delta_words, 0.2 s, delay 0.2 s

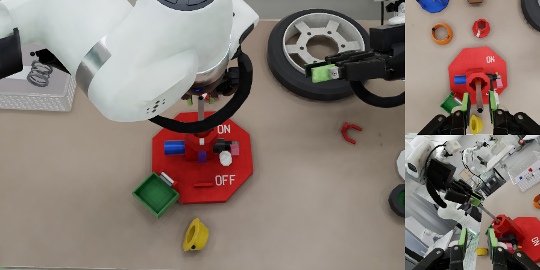R 177 623 449, -98 4 -17, -9 71 70, 31. L -9 636 411, 3 96 27, 100 -4 3, 27. Camera 861, -1 88 47, 100 1 0

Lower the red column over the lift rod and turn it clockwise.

R left 10 down 12 away 6 tipaway 3 cw 1 tipright 3 open 19 L left 1 up 11 near 3 tipaway 0 open 1
